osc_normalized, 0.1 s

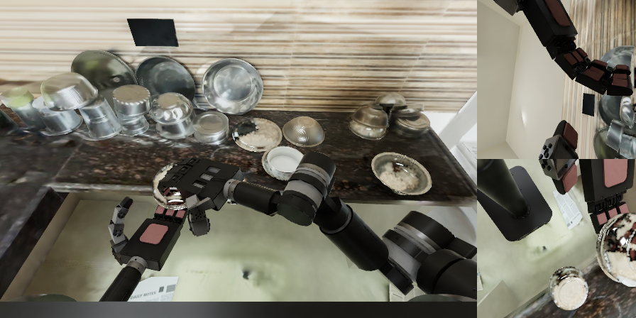R 406 112 113, -39 75 -54, 85 7 -52, 117, tips -35 84 168, 76 208 225, 77 235 198, 69 256 168. L 452 269 150, 74 65 16, -66 75 -3, 117, tips -32 -93 163, 59 -217 210, 56 -243 185, 51 -260 152. Base. Camera 110 1 685, 66 1 -75, 0 -100 -1

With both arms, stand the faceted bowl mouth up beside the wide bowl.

[-0.005, 0.001, 0.038, 0.000, 0.000, 0.000, -1.00, 0.000, 0.000, 0.000, 0.000, 0.000, 0.000, 0.000, 0.000, 0.000, 0.000, 0.000, 0.000, -0.005, -0.001, 0.037, 0.000, 0.000, 0.000, -0.92, 0.000, 0.000, 0.000, 0.000, 0.000, 0.000, 0.000, 0.000, 0.000, 0.000, 0.000, 0.000, 0.000, 0.000, 0.000]
